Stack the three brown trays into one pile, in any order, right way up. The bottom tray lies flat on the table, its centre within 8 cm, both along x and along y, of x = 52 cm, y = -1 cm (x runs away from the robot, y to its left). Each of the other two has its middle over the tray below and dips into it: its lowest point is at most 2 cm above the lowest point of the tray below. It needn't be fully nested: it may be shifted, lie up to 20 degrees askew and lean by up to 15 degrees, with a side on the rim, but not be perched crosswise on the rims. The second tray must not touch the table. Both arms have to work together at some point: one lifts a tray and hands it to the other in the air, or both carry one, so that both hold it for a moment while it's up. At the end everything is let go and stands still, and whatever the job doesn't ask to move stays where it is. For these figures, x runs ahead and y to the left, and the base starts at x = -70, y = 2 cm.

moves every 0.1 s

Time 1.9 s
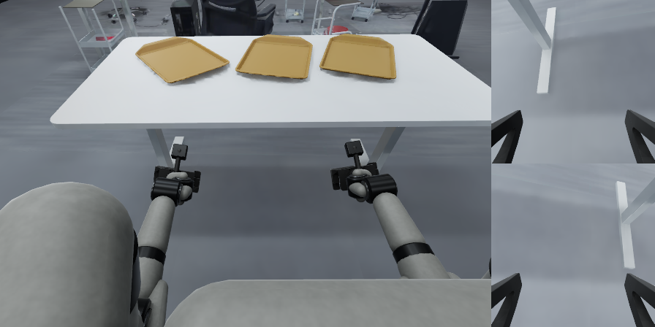C547 R586653389510564576598480503090e578602271 L445654387486565575598521500089e457602269

R487495499502496497460 L496495500500498499460
R476488499504492492460 L494490501501497499460
R459483497505486488460 L489484502502495499465
R456481495506484485472 L488482501502493498486
R450477495508482484488 L485478502502491498500e512503502
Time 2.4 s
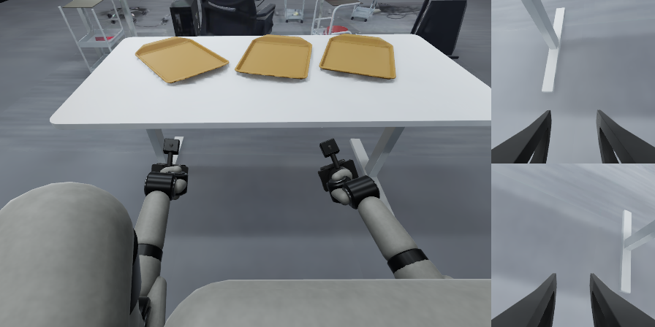C547 R565646388502557582591465522027e579602268 L440648387481564574598519508039e457602270

R446476495509481483500e505499495 L484475502502491497500e514503504
R445475495509480482500e504497500 L482472503503490497500
R442474496508480483500 L480471503503490497500
R442475496508480483500 L479469503503489497500
R445469500510480483500 L478465505503488497500
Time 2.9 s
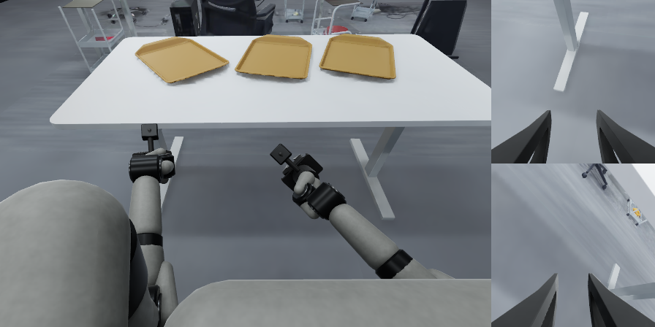C547 R533634384485545588565438543026e581599270 L428635388471563572595514527039e462602274

R445470500510480482500 L479466505503488497500e518495518
R444473499509480482500 L479466504503489496500e520494520
R444474500509481482500 L481467504504490496500
R443471501509481483500 L481467505504490496500
R440468501510480484500 L481470504503490497500
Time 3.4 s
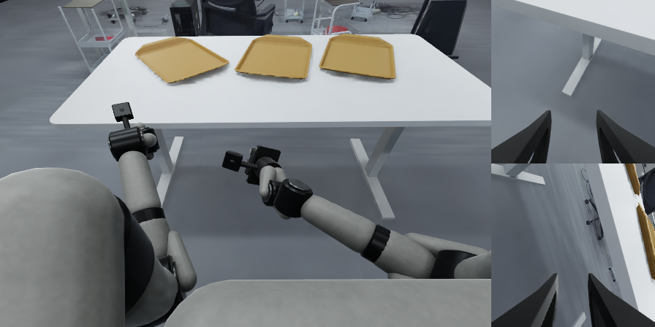C547 R501622380465540584526417550026e579591283 L417619389461562568589506546039e468598283

R440469501510480484500 L481471504502490498500
R440471501510480484500 L484476503501491498500e516485523
R439469500510480484500 L485480502501492498500e517485521
R446471500509483486500 L493483504502495497500
R452474500509484488500 L494486504502496497500
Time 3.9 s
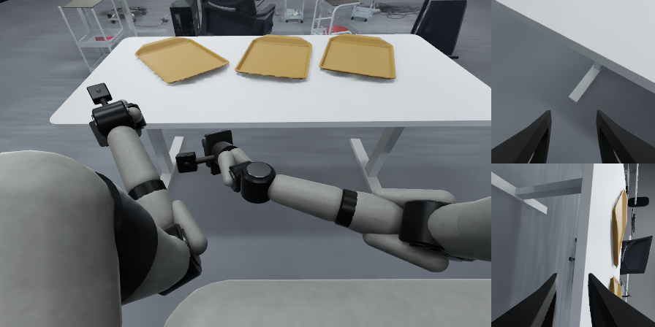C547 R473611378449540576491409541026e570580297 L409608390454561564582502557039e472592292

R463482500507488490500 L492489501501495499500
R473486501505491492500 L493491501500496499500e509489512
R486492501503495495500 L497496501e509493508
R497496502502498498500 L502498502
R502501502 L504502502
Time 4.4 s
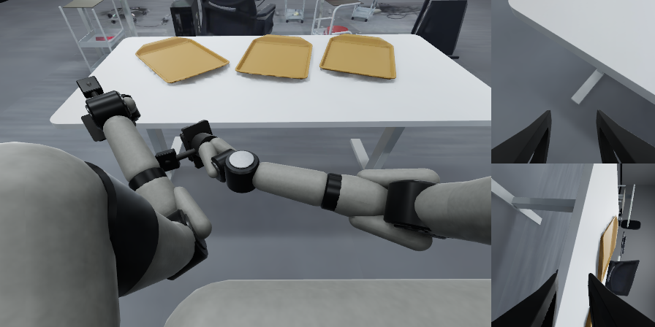C547 R461605378443540571477409533026e564574302 L405604390451561562578500562039e475588296

R503502502 L503502501
R503502502 L503502501
R503502502 L503502501
R502501502
hold
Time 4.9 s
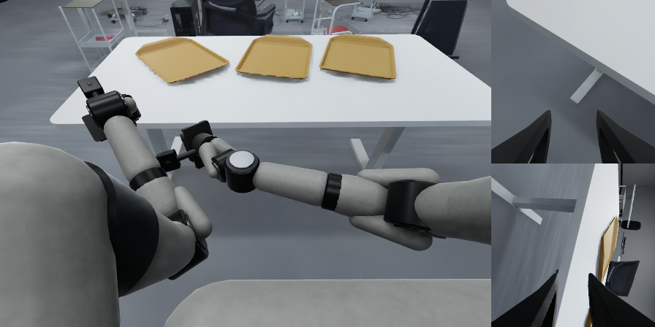C547 R461605378443541571476409533026e564574302 L406604390452562562579500562039e475588296

B505500500
B510500500
B515500500
B518500500
B519499500
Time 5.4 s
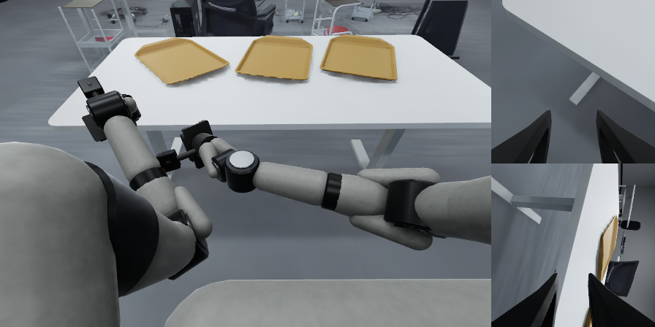C547 R461605378443541571476409533026e564574302 L406604390452562562579500562039e475588296

B519499500
B519499500
B519499500
B519499500
B519499500
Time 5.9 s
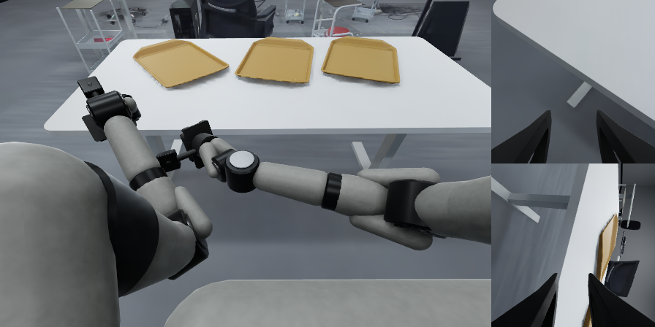C547 R461605378443541571476409533026e564574302 L406604390452562562579500562039e475588296

B519499500
B519498500
B519498500
B519498500
B519499500
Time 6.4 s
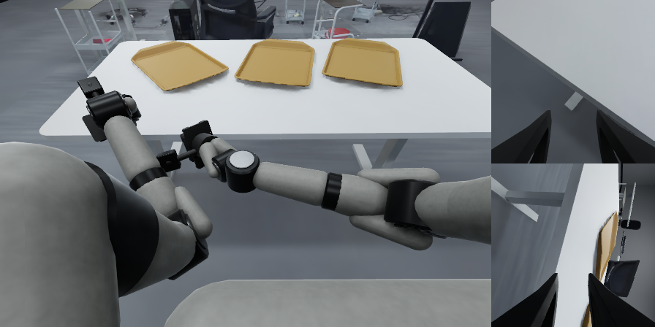C547 R461605378443541571476409533026e564574302 L406604390452562562579500562039e475588296

B519499500
B519499500
B519499500
B520498500
B520498500
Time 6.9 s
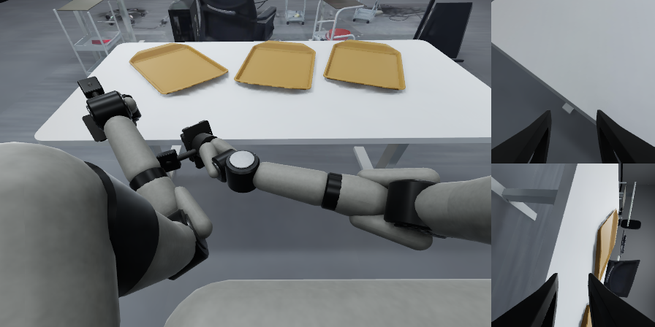C547 R461605378443541571476409533026e564574302 L406604390452562562579500562039e475588296

B520498500
B519499500
B519499500
B519499500
B519499500
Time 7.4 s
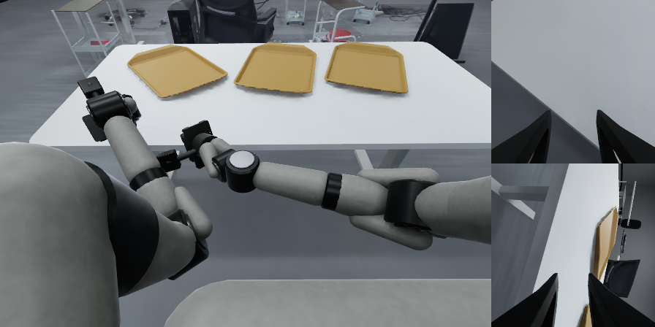C547 R461605378443541571476409533026e564574302 L406604390452562562579500562039e475588296

B519498500
B519498500
B519498500
B519499500
B519499500
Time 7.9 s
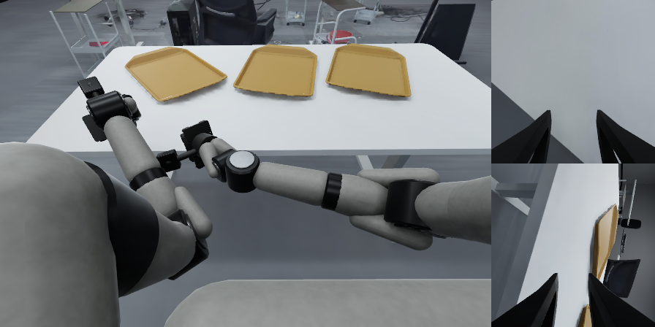C547 R461605378443541571476409533026e564574302 L406604390452562562579500562039e475588296

B519499500
B519499500
B519498500
B519498500
B519498500
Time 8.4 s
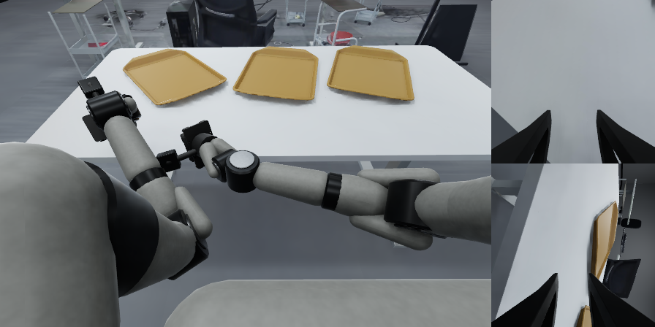C547 R461605378443541571476409533026e564574302 L406604390452562562579500562039e475588296

B519499500
B519499500
B519499500
B519499500
B519498500
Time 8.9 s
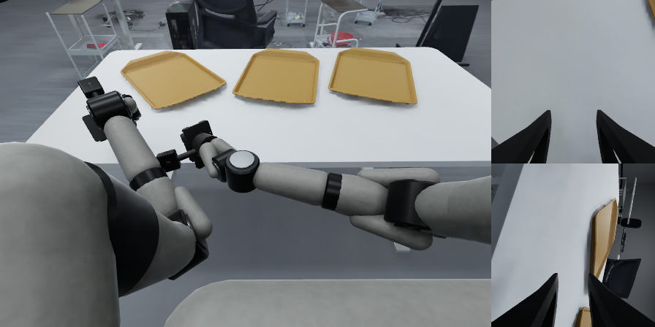C547 R461605378443541571476409533026e564574302 L406604390452562562579500562039e475588296

B519498500
B519498500
B519499500
B520499500
B520499500
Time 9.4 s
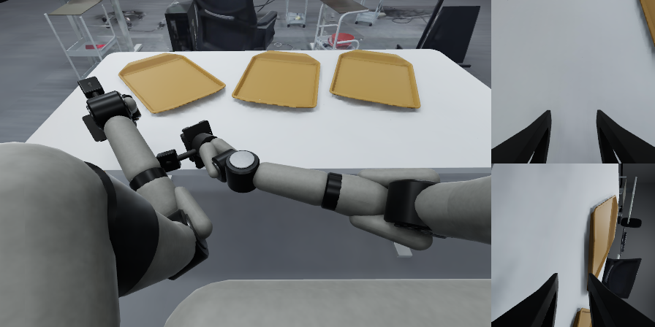C547 R461605378443541571476409533026e564574302 L406604390452562562579500562039e475588296

B520499500
B519498500
B519498500
B519498500
B519499500
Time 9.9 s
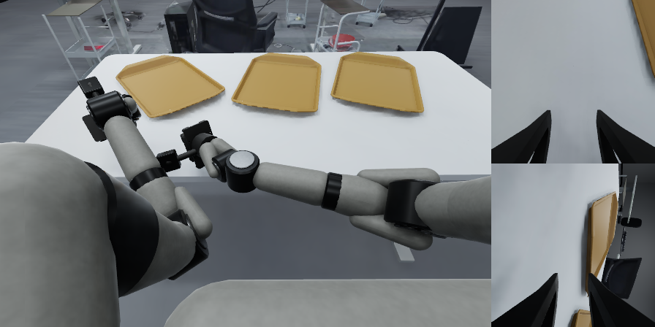C547 R461605378443541571476409533026e564574302 L406604390452562562579500562039e475588296

B519499500
B519499500
B519499500
B519499500
B519498500
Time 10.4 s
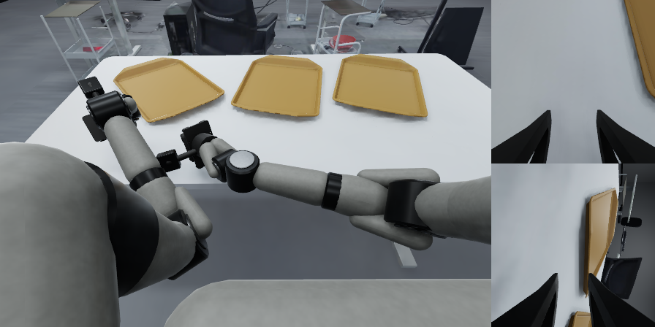C547 R461605378443541571476409533026e564574302 L406604390452562562579500562039e475588296

B519498500
B519498500
B519499500
B519499500
B519499500
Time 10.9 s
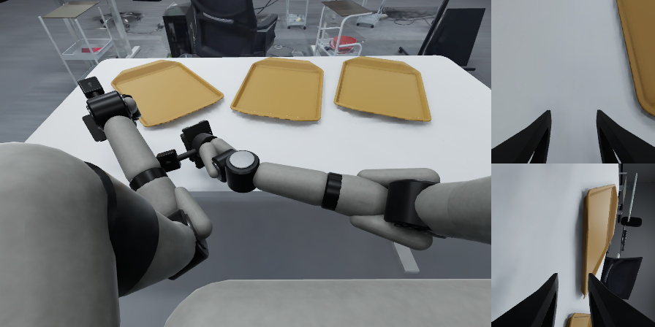C547 R461605378443541571476409533026e564574302 L406604390452562562579500562039e475588296

B519499500
B519498500
B519498500
B519498500
B519499500
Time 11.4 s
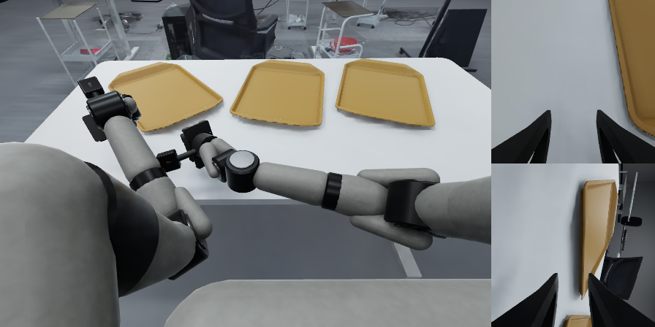C547 R461605378443541571476409533026e564574302 L406604390452562562579500562039e475588296

B519499500
B519499500
B519499500
B519498500
B519498500
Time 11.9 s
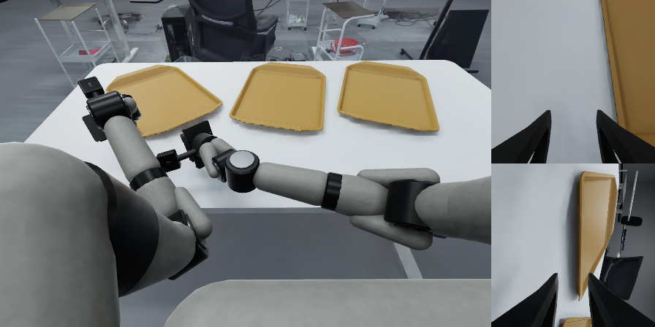C547 R461605378443541571476409533026e564574302 L406604390452562562579500562039e475588296

B520498500
B520499500
B520499500
B519499500
B519499500
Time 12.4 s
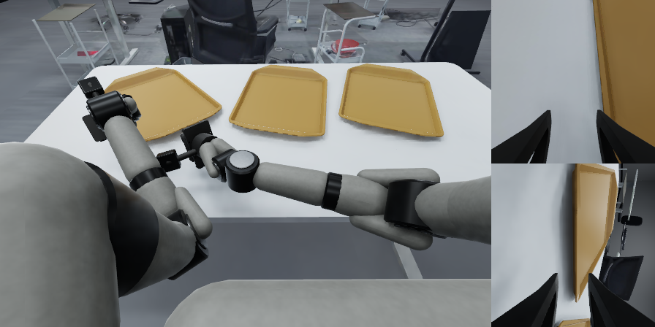C547 R461605378443541571476409533026e564574302 L406604390452562562579500562039e475588296

B519498500
B519498500
B519498500
B519499500
B519499500
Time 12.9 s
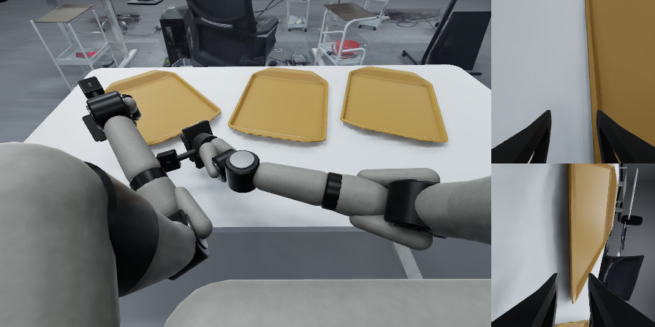C547 R461605378443541571476409533026e564574302 L406604390452562562579500562039e475588296

B519499500
B519499500
B519498500
B519498500
B519498500
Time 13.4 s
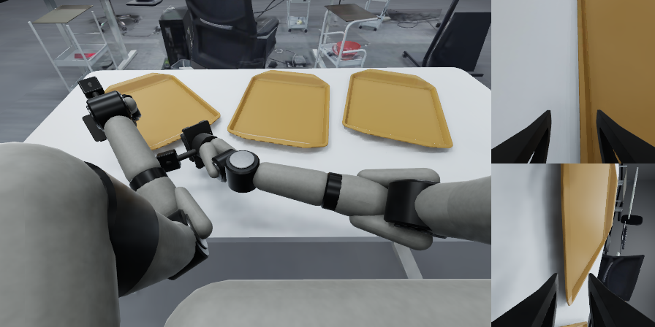C547 R461605378443541571476409533026e564574302 L406604390452562562579500562039e475588296

B519499500
B519499500
B514499500
B509499500
B505499500
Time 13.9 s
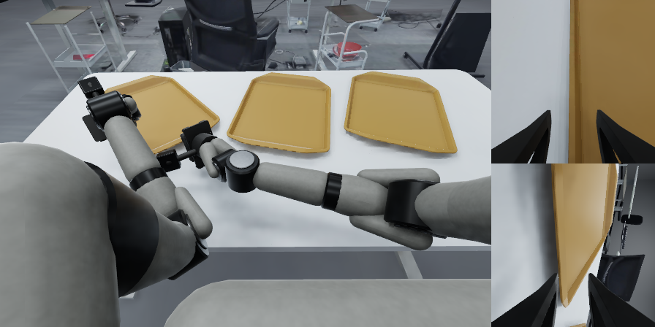C547 R461605378443541571476409533026e564574302 L406604390452562562579500562039e475588296

hold
hold
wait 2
R495507506 L497507503
R491513512 L494514507
R485513516 L493519508
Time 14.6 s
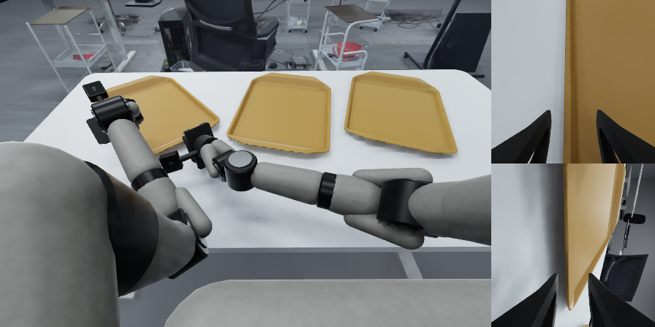C547 R460610382444542571474409533026e561574303 L405609392452562562579500561039e475588296

R480512515 L490516507
R480510515 L492512507e503492507
R481507514 L493511506e504492507
R481503513 L497511506
R482502511 L499511505
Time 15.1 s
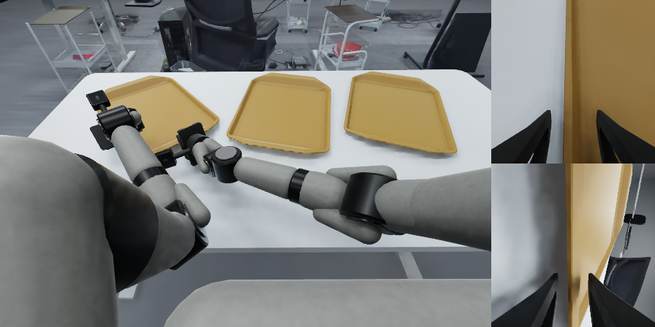C547 R454616391444542572474409533026e547573304 L403616395452562562579500561039e474585299

R485501508 L497509502
R487500506 L497507501
R489500504 L496504500
R491499503 L495502500
R493498500 L496501500e503497503
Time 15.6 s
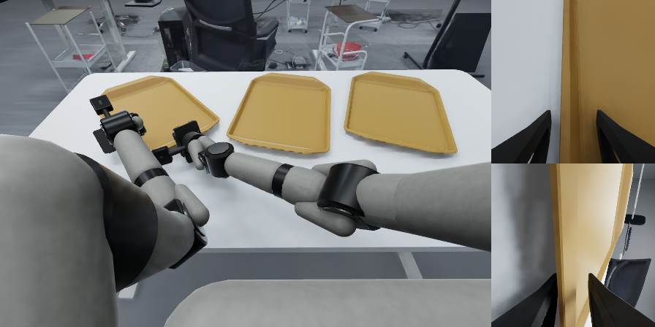C547 R450617394444541572475409533026e539570305 L402619395452562562579500561039e474585299

R495497499 L497499500e504497503
R496498499 L500499500
R497498498
R497498499
R497499499
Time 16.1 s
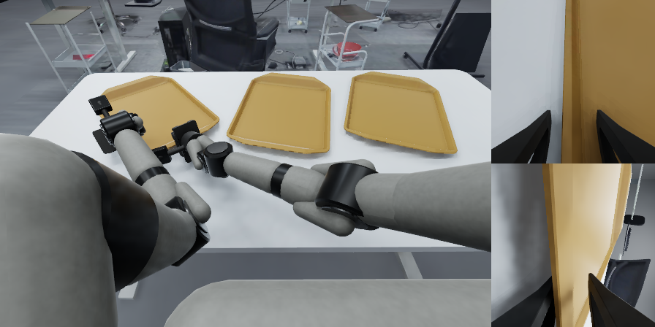C547 R450617394443541571475409533026e539570305 L402619396452562562579500561039e475584299

R498499499
R498499499
hold
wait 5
R500500500501500499474 L499500500500499501461
R500500500500500499474 L500500500500499500461
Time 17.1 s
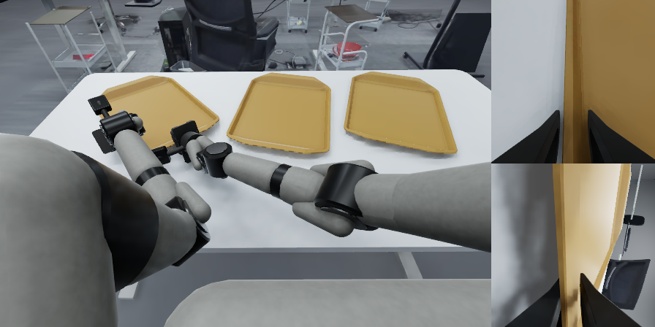C547 R449617394443541571475409533010e539570304 L402619396452562562579500562021e475584299

R500499500500500500489 L500500500500499500476
R500499500500500500493 L500500500500500500483
R500499500500500500493 L500500500500500500483
R500499500500500500493 L499500500500500500483
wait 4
R500491500 L500491500
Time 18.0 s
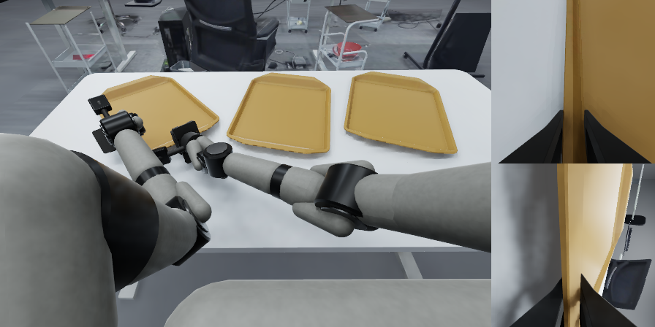C547 R450617394444542571475409533008e540570305 L402619396452562562579499562018e475584300

R500482500 L500482500
R503468500501501500493 L502468501
R506456501502502500493 L505457503501502502490
R526462498503508501493 L526463511502509502490
R544476493503514500493 L546477515501515501490
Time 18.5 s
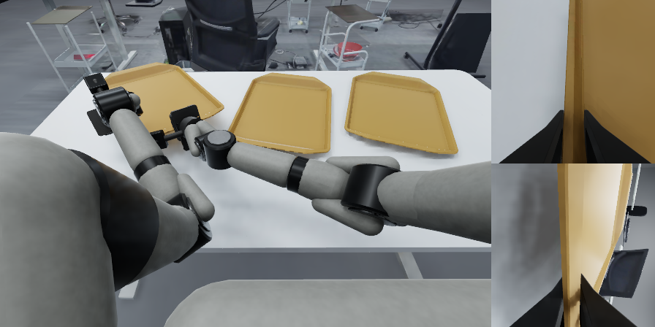C547 R456602392450542576479409536008e550571305 L409603398456561566583500556017e476584300

R553495488502517499493 L557497516500518500490
R553504488501516498493 L558506514499518499490
R550501491501516499493 L556502515500517500490
R548496494502516499493 L555497518501516501490
R546495496503516499493 L555495519501516501490
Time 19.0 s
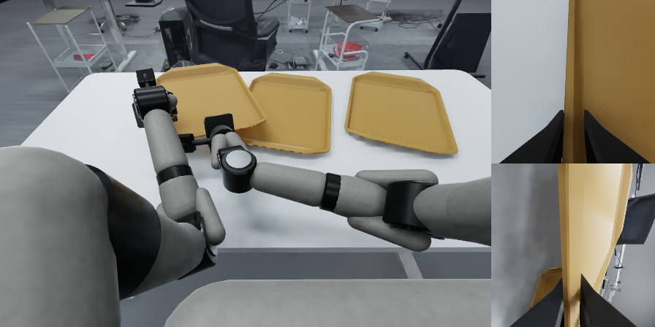C547 R482603386476543587490410542008e564575302 L439605407479562576596499528017e479589296

R545497497502515499493 L555497519500516501490
R544498498502515499493 L555498520500516501490
R543497499502515499493 L556498521500516500490
R542495502503515499493 L556494522501516500490
R541494503503514499493 L555492522502515500490
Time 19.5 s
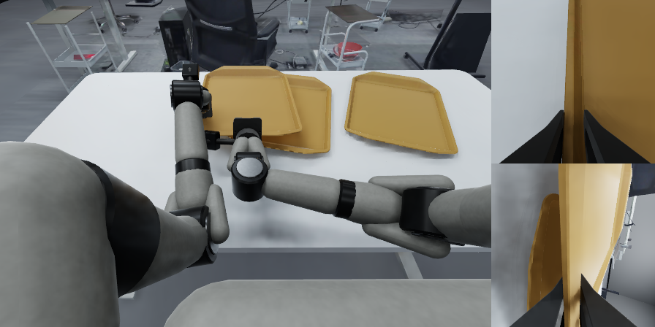C547 R503604385500544590502410544008e570576300 L467607416500563577600499500017e481586298

R538494505503513499493 L553492522502514500490
R536494505503513499493 L550492521502513500490
R531495505503511499493 L545492520503511500490
R528496506503510499493 L540493518503510501490
R522504506502507499493 L530502515501508501490
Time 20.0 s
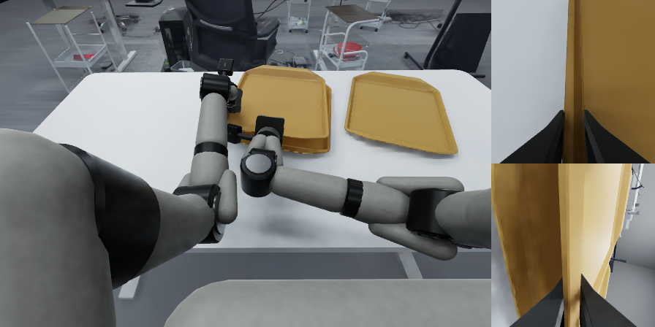C547 R519605386518545587510411544008e572576299 L490608424516563576598499480017e484579304

R516511506502505499493 L521509512501506501490
R508513506502502498492 L510511509501503501490
R503514504501500499492 L502511506500500500490
R500508504 L499506505
R499507503 L497505504
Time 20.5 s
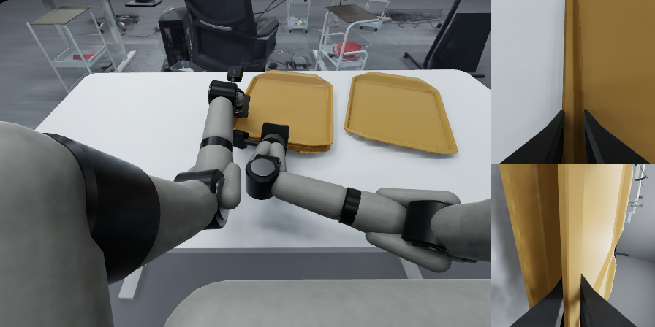C547 R523612388521544587511410543008e572580297 L495614427520564574597498476017e485574307

R498503502 L496503502
R498501500 L496501500
L496501500
L496500501
L496500501
L496501500
L496501500
L496500501
R497497495500500500514 L496496501500499502524
R496495490500500500510 L495495500500499502524
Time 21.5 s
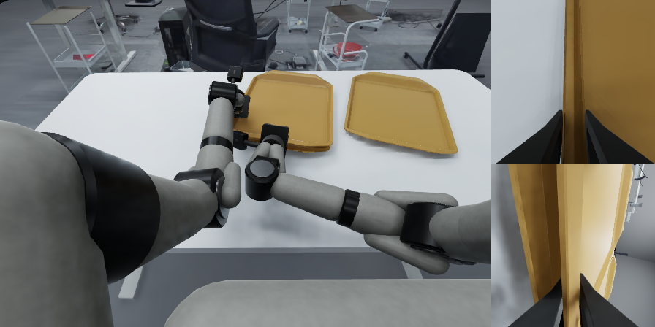C547 R522612387521544587511410543014e571581296 L495615427520564574597498476028e485574307

R496496491500500500507e501498501 L496495500500499502520e497500500
R499494487 L497490501
R498492477 L499487500
R502490466 L499478501
R512489462 L500475500
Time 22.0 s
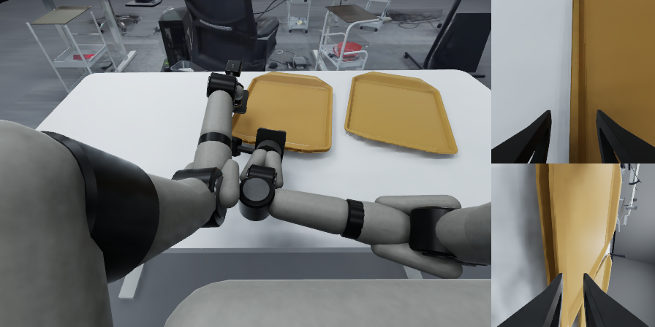C547 R519606377519542589511409541017e573581295 L494610427517565574597500477039e484574307

R539498466499504498500e528525463 L493477493
R559505469497504498500e544515460 L488480487
R571505477497504498500 L479490480501501499500
R573502483499504497500 L475500475
R571504492499503498500e544501452 L473502472
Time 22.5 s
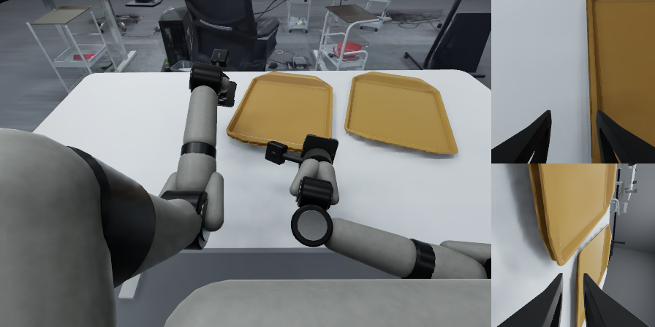C547 R548601365524541588514409539017e595586276 L484600419517563576597501478039e477582301

R571512499498503498500e536503450 L473498472
R569518503497503498500 L475495474501501499500
R565519506497502498500 L477497476
R565514508499502498500 L480500478
R562515507498502499500 L480499480
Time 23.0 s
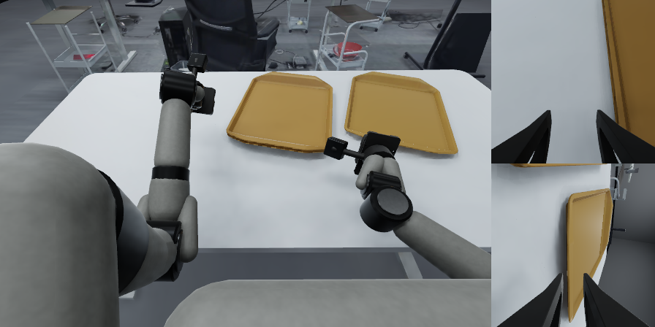C547 R583604371529540587514408537017e608585257 L471597408517562577597501477039e467590293

R554516506497502500500 L484497483
R549513506 L486498485
R540512505498501499500 L490499487
R534511504 L491499489
R523510502499501500500 L495500492
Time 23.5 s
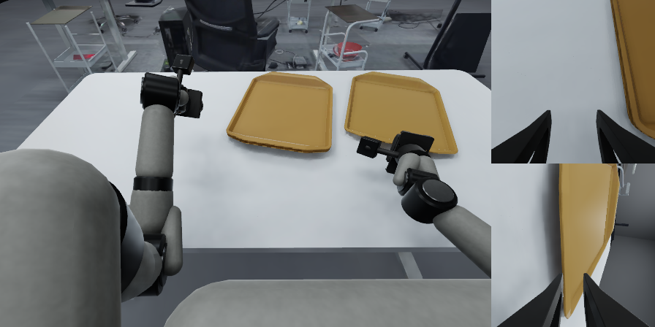C547 R603607374531541586515409538017e611584251 L465595402517562577597501477039e462592289

R520506501 L497500494501501499500
R509505501e504495501 L500500496
R506504500e504495502 L501501497
R504503500 L502500499
R504502500 L502500499
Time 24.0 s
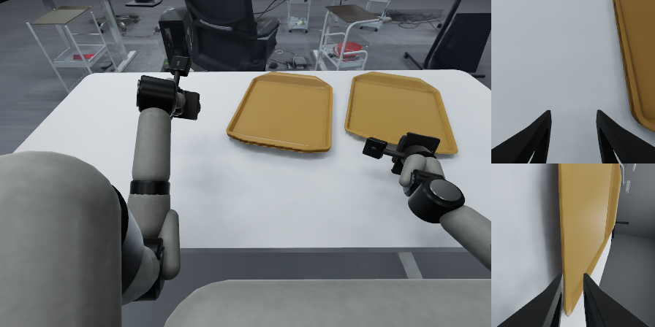C547 R606609375531541586515409538017e612583251 L463596401517562577597501478039e461593288

R504503500 L503500499
R504502500 L503500499
R503501500
hold
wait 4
R504506508500500500509
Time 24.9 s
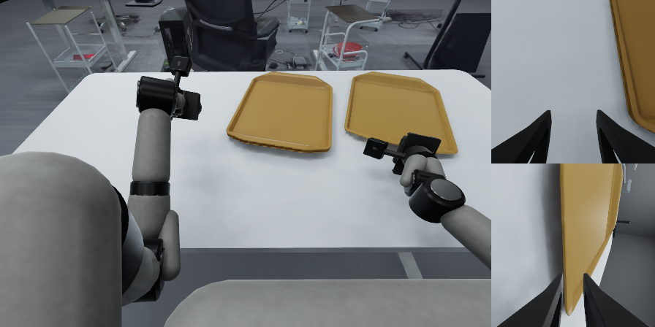C547 R607610375532541585515409539019e612583252 L464596401518561577597501477039e461593288

R508512517500500500509
R507512523500500501505
R505508524
R504504523
R504504521
